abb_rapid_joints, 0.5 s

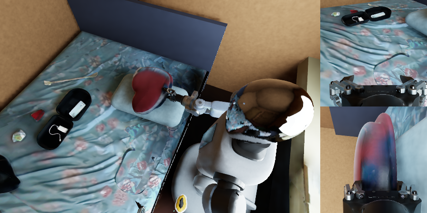R joints -91 66 32 117 111 21 11, 455 -363 205, 94 -21 -28, -29 0 -96, 69. L joints 100 -61 -75 -121 -15 36 57, 337 369 240, 68 -37 -64, -48 -88 0, 103. Camera 182 307 1266, 20 -45 -87, -92 -40 0
T_ROB_R: MoveAbsJ [-90.8,66.1,32.0,116.9,110.7,20.7,10.7], vmax, fine, tool0;
T_ROB_R: g_MoveTo 69.3;
T_ROB_L: MoveAbsJ [99.7,-60.9,-75.1,-121.5,-14.8,35.6,57.0], vmax, fine, tool0;
T_ROB_L: g_MoveTo 103.4;

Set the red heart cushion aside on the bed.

T_ROB_R: MoveAbsJ [-91.8,62.0,25.9,120.6,108.7,7.5,10.1], vmax, fine, tool0;
T_ROB_R: g_MoveTo 28.7;
